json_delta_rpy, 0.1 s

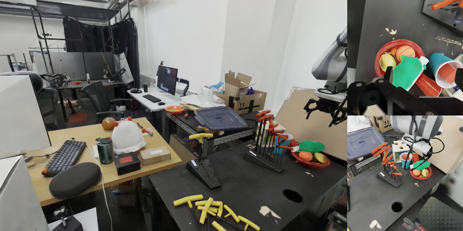R 369 -434 285, 13 -4 -99, 99 3 13, 87. Camera 251 600 611, 71 -61 -36, -65 -76 1

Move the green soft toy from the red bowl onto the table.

{"arm": {"position": {"x": -1.6, "y": -18.1, "z": -16.7}, "rotation": {"roll": 0.4, "pitch": 0.4, "yaw": -4.4}}}
